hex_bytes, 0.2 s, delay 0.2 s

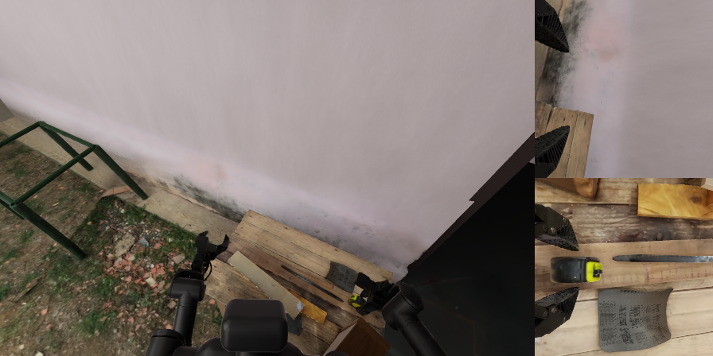R 438 1172 360, -20 97 16, 52 -4 86, 53. L -236 1078 669, 16 28 95, 98 1 -17, 95. Camera 1232, 1 71 70, 100 -2 0

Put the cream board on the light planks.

82F7FE6D38028117F2000800800800800800800000
